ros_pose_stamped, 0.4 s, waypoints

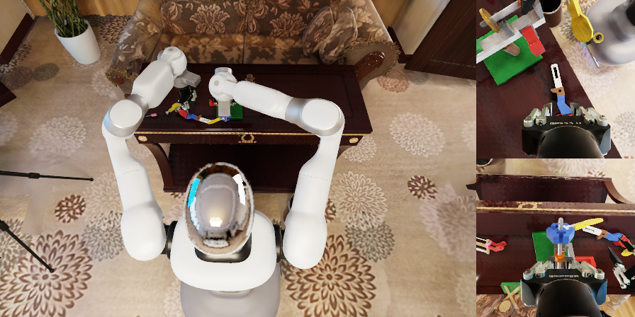R 632 39 135, 49 3 -87, -5 100 0, 20. L 655 202 56, 0 -10 -100, -90 44 -4, 37. Camera -162 -37 1054, 49 1 -87, 3 -100 1
right_pose: {position: {x: 0.6315, y: 0.0389, z: 0.1351}, orientation: {x: -0.025, y: 0.967, z: 0.009, w: 0.252}}
right_gripper: {position: 0.0199}
left_pose: {position: {x: 0.6550, y: 0.2019, z: 0.0562}, orientation: {x: 0.528, y: -0.848, z: 0.040, w: 0.026}}
left_gripper: {position: 0.0374}

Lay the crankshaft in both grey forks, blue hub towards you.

right_pose: {position: {x: 0.6319, y: 0.0385, z: 0.1322}, orientation: {x: -0.024, y: 0.967, z: 0.009, w: 0.253}}
right_gripper: {position: 0.0000}
left_pose: {position: {x: 0.6549, y: 0.2018, z: 0.0561}, orientation: {x: 0.528, y: -0.848, z: 0.040, w: 0.026}}
left_gripper: {position: 0.0346}
